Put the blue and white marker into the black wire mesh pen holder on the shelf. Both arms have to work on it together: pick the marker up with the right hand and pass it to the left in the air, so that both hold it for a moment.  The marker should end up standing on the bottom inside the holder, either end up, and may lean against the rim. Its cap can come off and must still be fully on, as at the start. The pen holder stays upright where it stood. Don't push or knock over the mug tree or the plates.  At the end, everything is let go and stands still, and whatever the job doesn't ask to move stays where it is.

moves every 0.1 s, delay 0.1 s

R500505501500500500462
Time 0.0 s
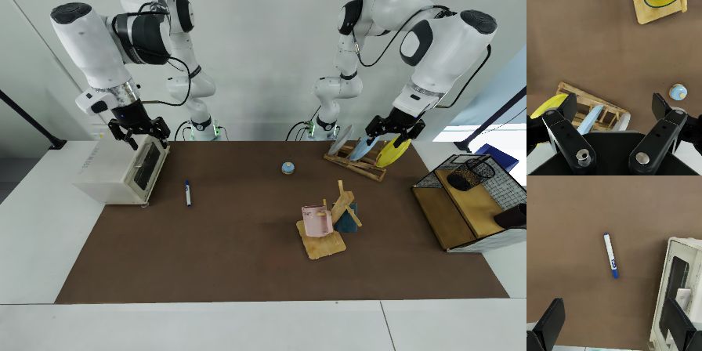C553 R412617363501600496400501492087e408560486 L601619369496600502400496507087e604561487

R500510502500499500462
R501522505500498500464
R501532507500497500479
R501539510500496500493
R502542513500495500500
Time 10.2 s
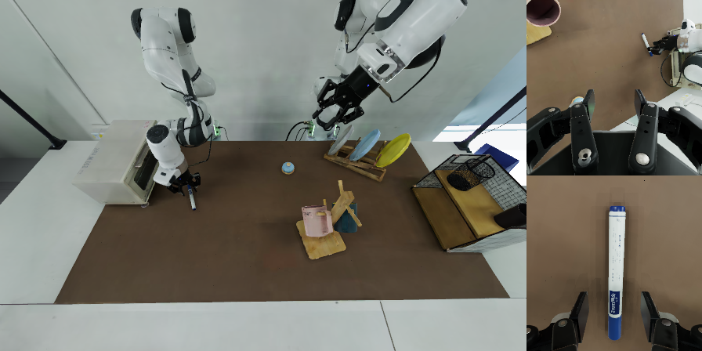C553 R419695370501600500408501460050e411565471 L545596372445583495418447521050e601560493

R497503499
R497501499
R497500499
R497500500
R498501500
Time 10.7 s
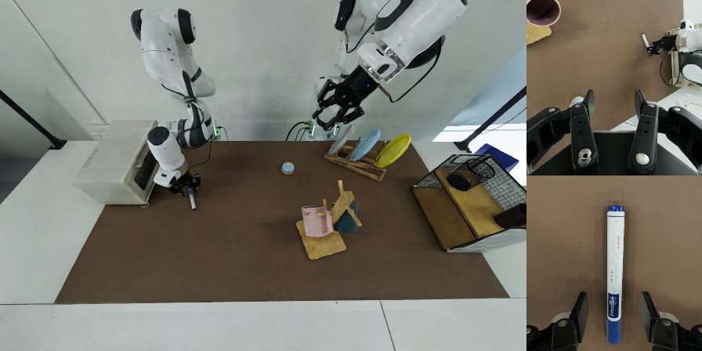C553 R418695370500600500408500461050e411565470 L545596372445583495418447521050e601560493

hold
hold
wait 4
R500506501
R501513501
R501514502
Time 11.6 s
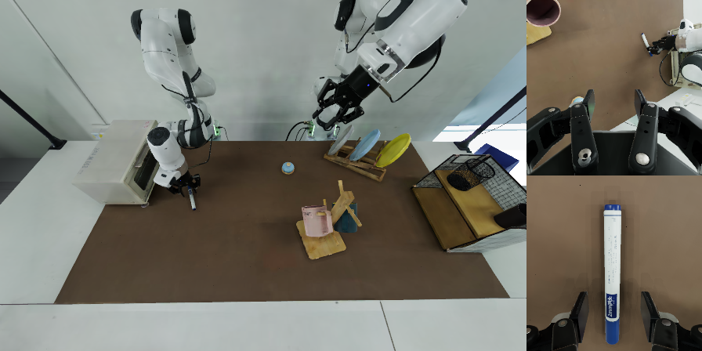C553 R418696370500600500408500462050e411565469 L545596372445583494418447521050e601560493

R501513502 L499500501
R501508503 L498500501500500501500
R501503503 L498500501
R501500503500501500494 L498499502499500502500
R501499503500501500494 L497499502
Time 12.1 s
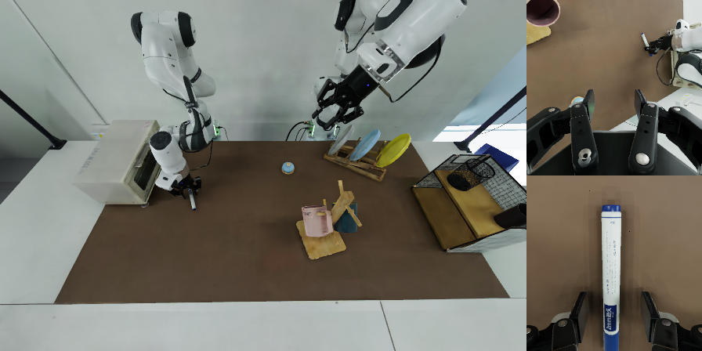C553 R418700370500600501408500462050e411566467 L544596372445583495418447521050e601560493

R501499503500500500490 L497499502499500504500
R501499503 L496498503499500504500
R501499503500500500491 L495498504499500505500
R501500503500500500495 L493498504499500506500
R501500503500500500461 L492497505498500507500
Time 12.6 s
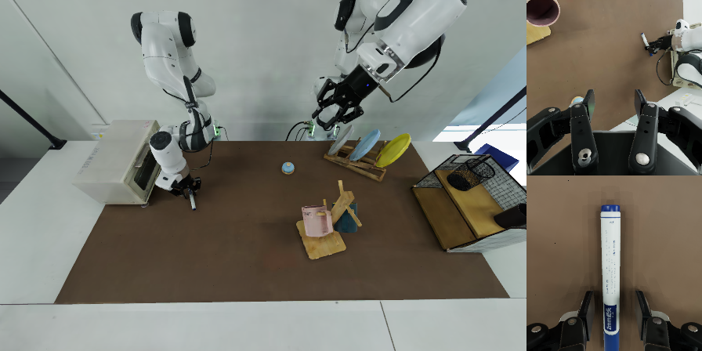C553 R418700370500600501407500462037e411566467 L544596372445583495418447521050e601560493

R501500503500500500465 L491497506498501508500
R501500503500500500466 L491497506498501508500
R501500503500500500481 L491497506498500508500
R501500502500500500486 L491497506497500508500
R501500502500500500486 L491497506497500508500
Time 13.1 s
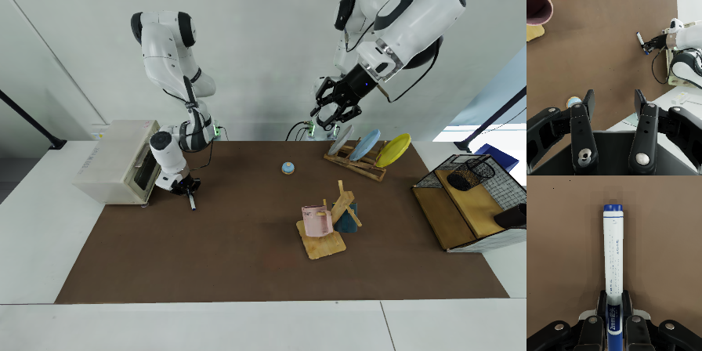C553 R418700370500600501407500462014e411566467 L542595374442581495420444522050e601560494

R501494502500500500486 L491498506497500508500
R502488503 L491498506497500508500
R504474503499499498490 L491497505497499509500
R506461503498497497490 L491497505497499509500
R512452505496495496490 L491497505497499508500
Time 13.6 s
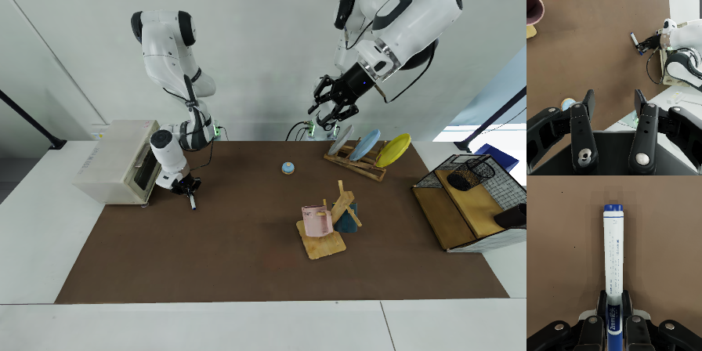C553 R419696370500600499408500462014e411565470 L540594375438579495423441523050e601560496

R518447508495492494490 L492498505497500508500
R520451510496491493490 L492498504497500507500
R526456512496490492490 L493498504497500507500
R530459512496490491490 L493498503498499507500
R534462511495490490490 L493498503498499507500
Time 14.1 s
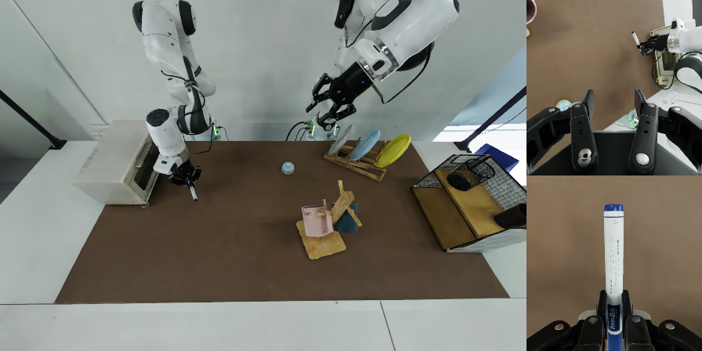C553 R426680371505600492411501454014e410561482 L539594376436577495424439524050e601559497

R538464511495490490490 L493497503497499507500
R540465512495490491490 L493497503497499507500
R541465512495489491490 L493497504497499507500
R531473509496491493490 L494498503498499507500
R531473509496491492490 L494498503498499507500
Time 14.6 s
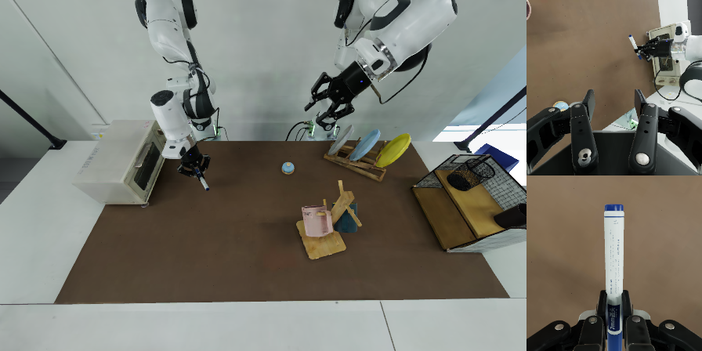C553 R438669374513598486416504446014e410559491 L538593377435575494426438524050e601559498

R533473509496491492490 L494498503497499507500
R538470509495490491490 L494498503497499507500
R532475507496492493490 L494498503497499507500
R533473507495492492490 L494498503497499507500
R535472507495491492490 L495498502497499507500
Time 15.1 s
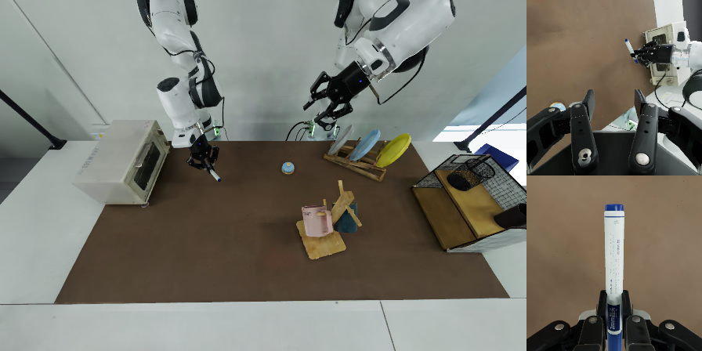C553 R450660377521596482422506438014e409558498 L537593378433574494427436524050e601559499

R539469508494490491490 L495498502498499507500
R531474506495492493490 L495498502498499506500
R533472506494492492490 L495498502498499506500
R535471506494491492490 L494497502497499507500
R539468506494490491490 L494497503497499507500
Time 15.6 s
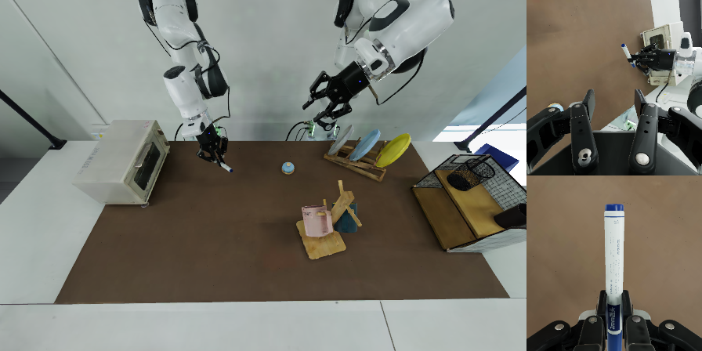C553 R461653379528594479427507432014e408558502 L536593378432573494428435525050e602559500

R532473505495492492490 L495498502497499506500
R533471504494492492490 L496498503498499506500
R535469504494491492490 L495498502498499506500
R541466504493490491490 L495498502498499507500
R534471503495492493490 L495498502498499506500
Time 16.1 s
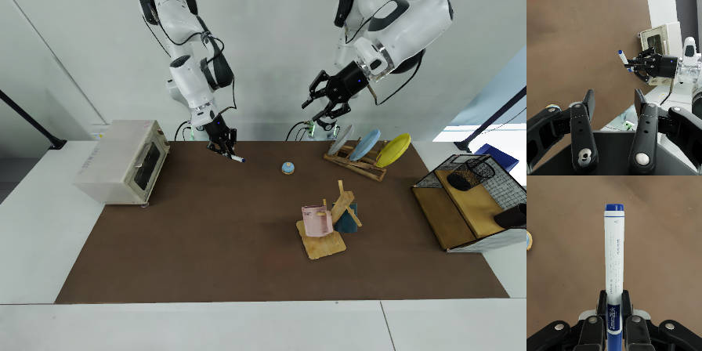C553 R473645382536590476433507426014e407558506 L536592378430572494430434525050e602559500

R535469502495492492490 L496498502497499506500
R537467502494491492490 L496498502497499506500
R543463501493490491490 L495497502497499506500
R535468500495491492490 L496498502498498506500
R537468501495491492490 L497499502498499505500
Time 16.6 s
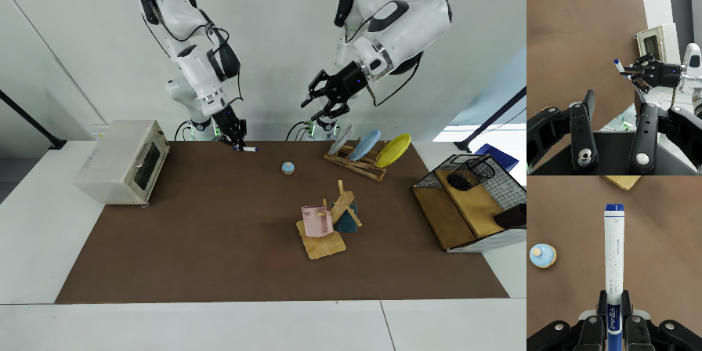C553 R484637385543586474440506420014e407558508 L535592379429570493431432526050e602559501

R538466501494491492490 L497499502498499504500
R543463502493490491490 L497498502498499504500
R536468501495491492490 L498499502499499503500
R537467500495491492490 L498499502
R538465498494491492490
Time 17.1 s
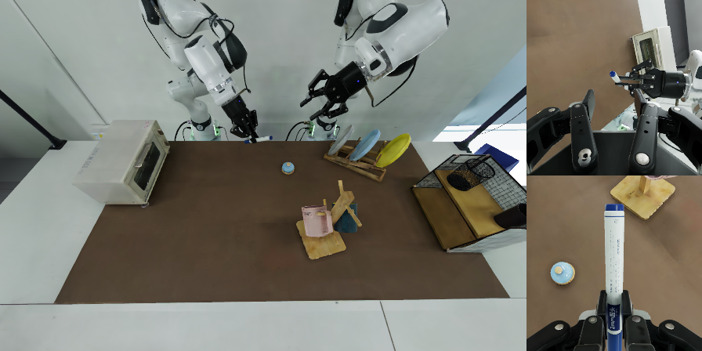C553 R497628388551581473448504415014e406558508 L534592379426567492433430526050e602559503

R543461497493490491490 L498499500
R536467496495491493490
R538467493495491493490
R539465489495491492490
R542465487495491492490 L499499500
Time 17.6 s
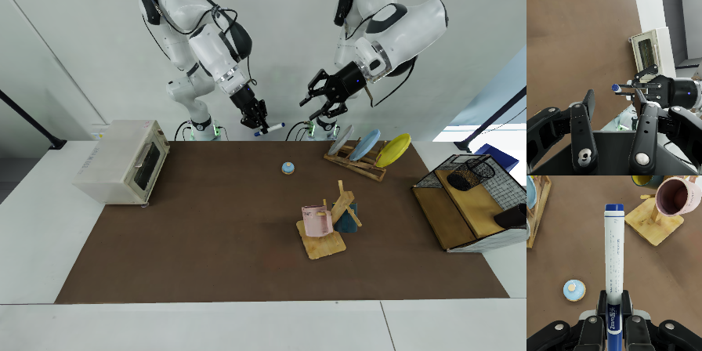C553 R507617390559576472456501410014e407558508 L534592379426566491434430526050e602559503

R542467485496492493490 L499499501
R539471483497493494490
R535475483498494495490
R530478483499495496490
R526481484500496497490
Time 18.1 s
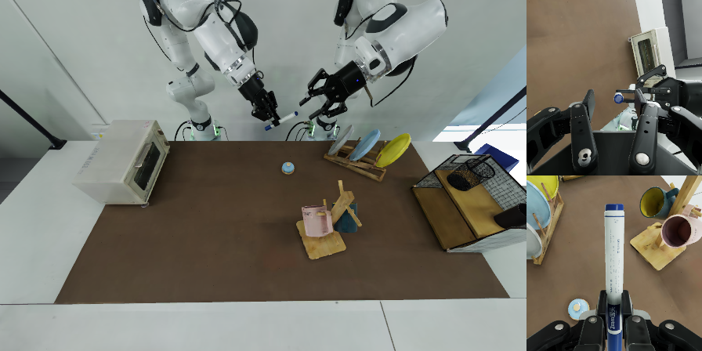C553 R516609388563572472460499408014e408558505 L533591380426566491434430526050e602559504

R523483486500497497490
R520486488501497498490
R518487489501497498490
R517488489501498499490
R517488489
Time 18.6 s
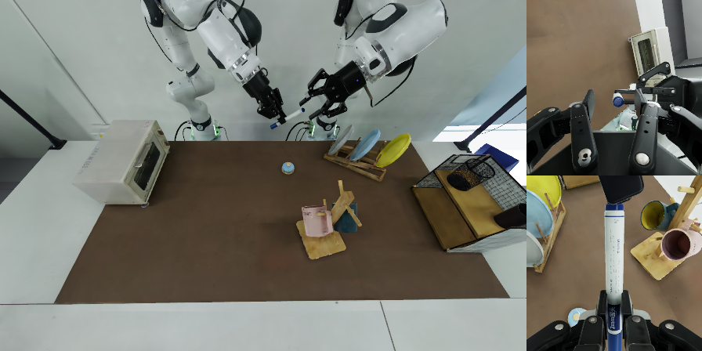C553 R520605387564571472461499408014e410558502 L533591380426566491434430526050e602559504

R517488489
R514490489
R512492489
R510494489
R509495490
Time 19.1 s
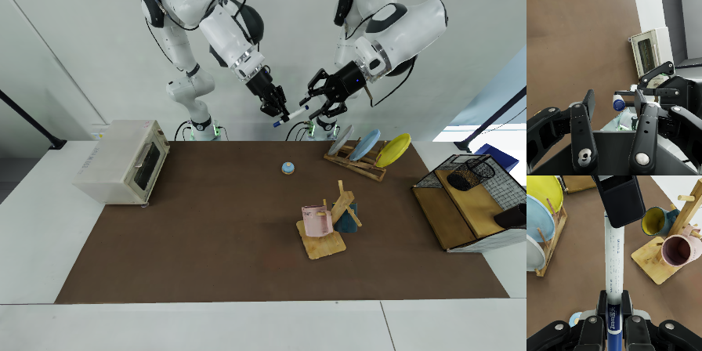C553 R522603386565571472461499408014e411558501 L533591380426566491434430526050e602559504

R508495490
R508495490
R507495490
R505495491
R502496494
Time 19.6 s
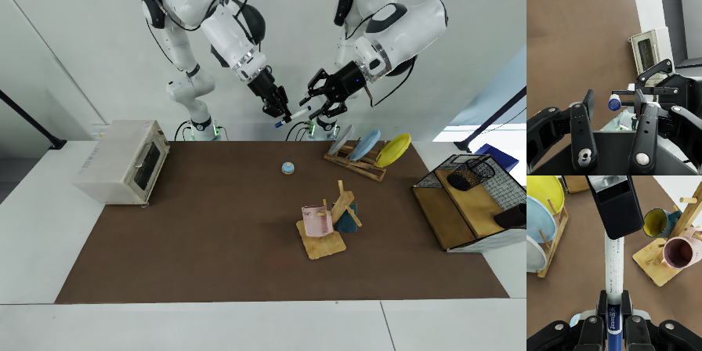C553 R525603384565571474462500407014e413558499 L533591380426566491434430526050e602559504

R500497497
R499498501
R498499503
R498499504
R498500503
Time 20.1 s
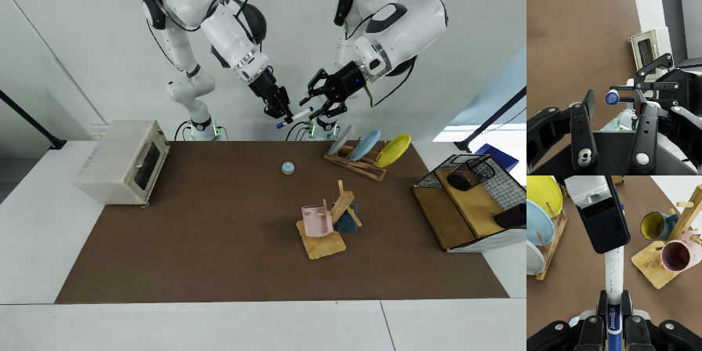C553 R525602383565571474462500407014e414559497 L533591380426566491434430526050e602559504

R498500503
R497500503
R497500502
R497500502
R497500502
R498500503
R498501503
R498502503
R498502502
R499502501
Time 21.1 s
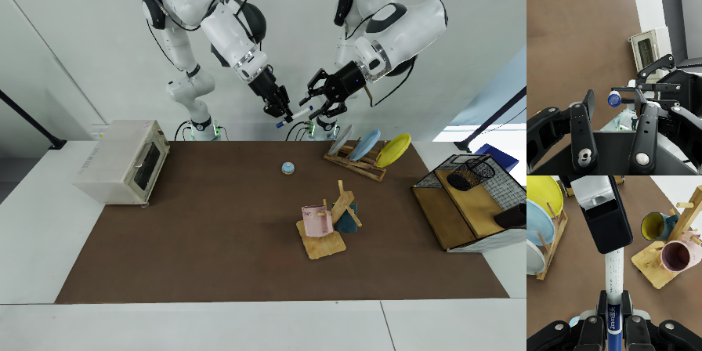C553 R525602384565571473462500407014e413559498 L533591380426566491434430526050e602559504

hold
hold
hold
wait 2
L500501499500500500484
L501503499500500500484
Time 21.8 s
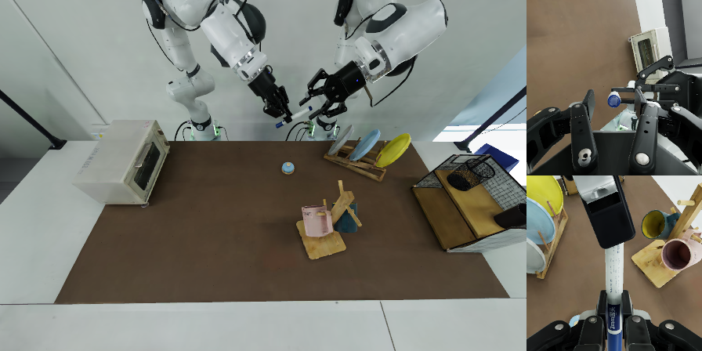C553 R524602384565571474462500407014e413558498 L533591380426566491434430526049e602559504

L501503499500500500460
L501503499500500500465
L501502499500500500467
L501501499500500500483
L501501499500500500486
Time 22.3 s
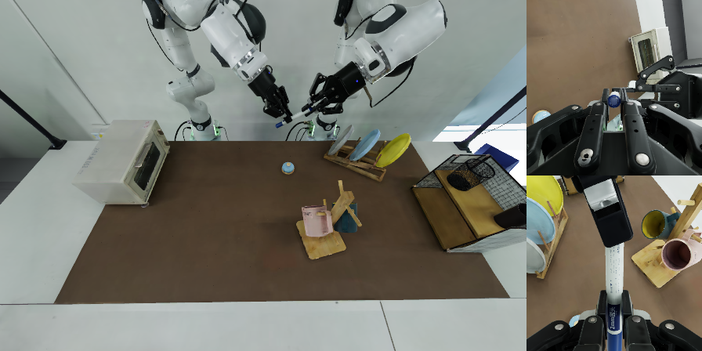C553 R524602384565571474462500407014e413558498 L533592380426566492434429526015e602559504

L501501499500500500486
L501501499500500500486
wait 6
R500499499500500499536
R500499499500500499536
R499498500500500499536
R499498501501499500526
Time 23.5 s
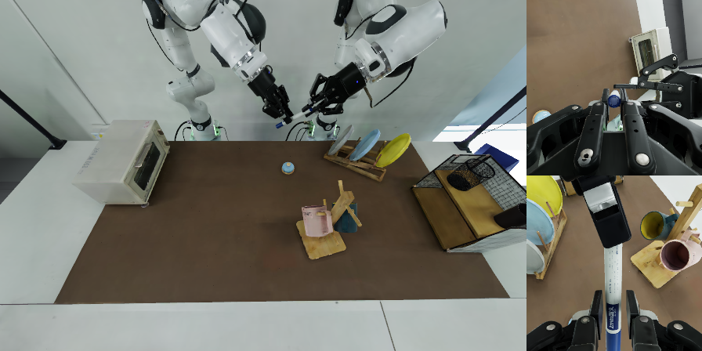C553 R524602383565571473462499407029e413558498 L534593379426566491434429525014e602559504

R497496503501499500514 L502494498
R495492504 L506489497
R490485506 L517483494
R486479507 L528477492
R481473510 L538478492
